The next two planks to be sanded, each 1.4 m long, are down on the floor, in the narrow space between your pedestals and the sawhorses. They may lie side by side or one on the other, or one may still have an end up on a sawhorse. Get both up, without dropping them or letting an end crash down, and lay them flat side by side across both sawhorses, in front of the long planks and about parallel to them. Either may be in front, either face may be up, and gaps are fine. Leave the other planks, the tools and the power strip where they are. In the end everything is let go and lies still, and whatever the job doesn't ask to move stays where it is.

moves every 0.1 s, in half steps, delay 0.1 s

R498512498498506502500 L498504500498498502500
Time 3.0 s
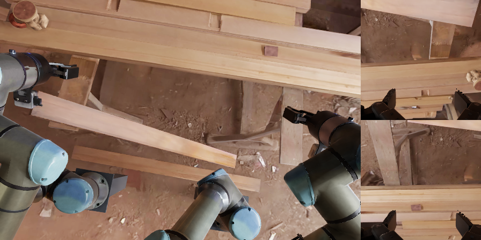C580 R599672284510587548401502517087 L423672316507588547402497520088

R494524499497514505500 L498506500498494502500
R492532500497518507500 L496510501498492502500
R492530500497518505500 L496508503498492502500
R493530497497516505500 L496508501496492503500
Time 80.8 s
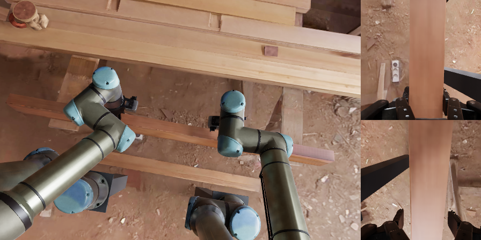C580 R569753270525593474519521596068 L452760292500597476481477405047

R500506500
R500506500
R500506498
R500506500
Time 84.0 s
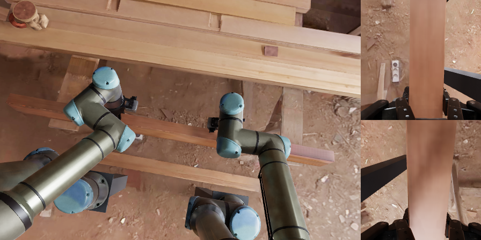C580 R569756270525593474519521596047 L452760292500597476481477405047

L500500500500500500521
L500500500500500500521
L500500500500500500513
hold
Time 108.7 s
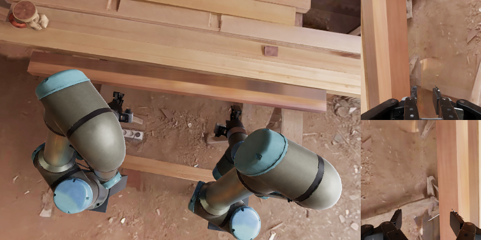C580 R574770302511576564513435575073 L449776321512576564487565425010

R499520488493502497500 L504522481492500502490
R496528482491502496500 L507528474488502501500
R498528482491502498500 L507528474490502500500
R496524482491500498500 L505528474488502501500
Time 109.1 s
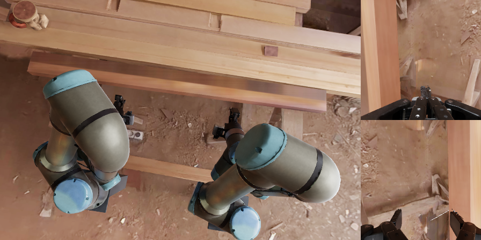C580 R573774299513579560513438578073 L451780318513579560487561422000

R499526484482504494500 L505528476479502498500
R499528484475506489500 L507530476468504494500
R500520490478506490500 L507520484474504493500
R500520490482504492500 L506522482478504494500
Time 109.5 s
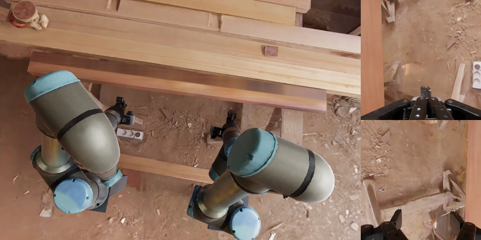C580 R573779296519585549512448585073 L452784314516587547487549414000

R498522490484504493500 L506524480479502496500
R498528488481504490500 L510528478474502495500
R500524490484504493500 L508522480479502496500
R500524490484502493500 L508524480483502495500
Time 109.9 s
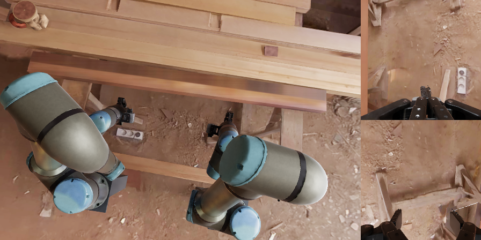C580 R572783295523588541512456589073 L453788312519591537488540409000

R499526488487502495500 L508524480485502497500
R497528486486502493500 L510530478483504497500
R497530486487504495500 L510530478481504498500
R498528488487504495500 L507530476481502496500
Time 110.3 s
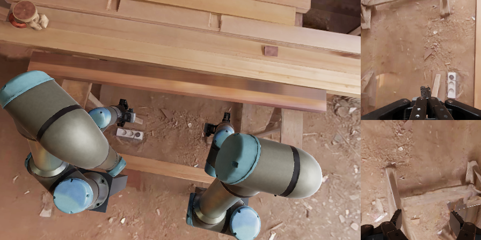C580 R572789292528591531512465593073 L456792308522594526487530405000

R498530488487504495500 L508530478483502497500
R499528488486504493500 L508530478483502497500
R498528488489504494500 L510532478483502497500
R498528488489502494500 L508532478483502497500
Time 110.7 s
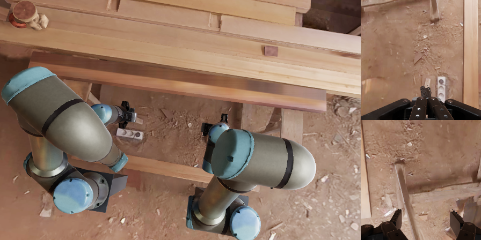C580 R572794290532592522513473595073 L458797305525595517487520403000

R497528486489502494500 L508532478485502497500
R498524488489502494500 L506526480485502497500
R498524488489504496500 L506526480485502497500
R498524490489502496500 L506528480485502499500
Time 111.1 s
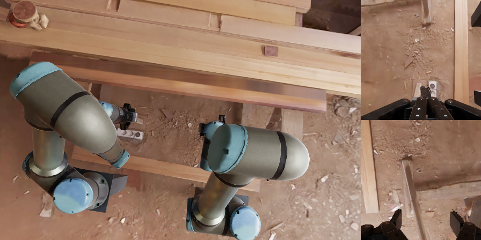C580 R571799288535592515513479597073 L459801302527596508486512402000

R498526488489502494500 L508532480485502499500
R498526488491502494500 L508532480485502499500
R498528488491504494500 L508532480485502497500
R498528488489502496500 L506532480487502497500
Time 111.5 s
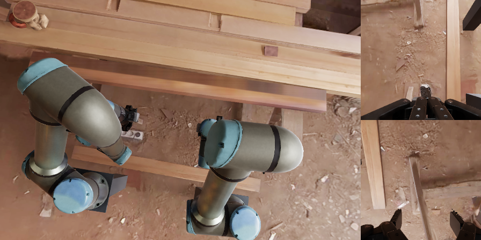C580 R570804285538592508514485598073 L461807299529596500485504401000

R496522493491502496500 L505526483489502498500
R496520493491502496500 L505526485489502498500
R496522491493502495500 L506528482487502499500
R498526488491502496500 L506532480485502499500
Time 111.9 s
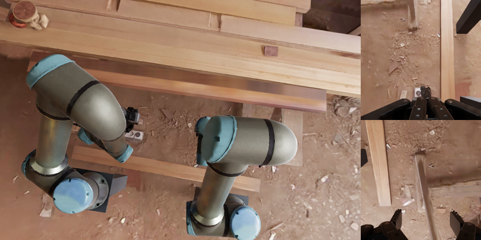C580 R570808284541591502515491598073 L462811297531595494484498401000

R498526488491502496500 L506532480487502499500
R496524491489502496500 L506532482487502499500
R496524489491502496500 L506532482487500497500
R496526489491502496500 L506530482487500497500
